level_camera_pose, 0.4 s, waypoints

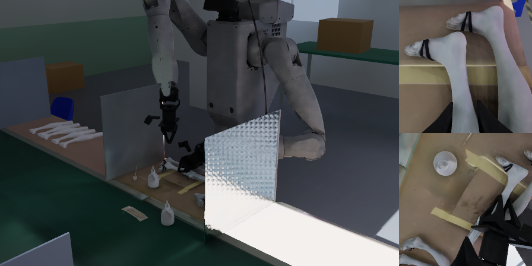R -130 671 1742, -3 100 6, 20 -5 98, 0. L -83 850 1840, -58 67 46, 67 8 74, 24. Camera 868, 0 34 94, 100 0 0
R468668685497600506520495598000 L479713710442567546567508574024

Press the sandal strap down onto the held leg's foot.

L479713711442567547567507574040
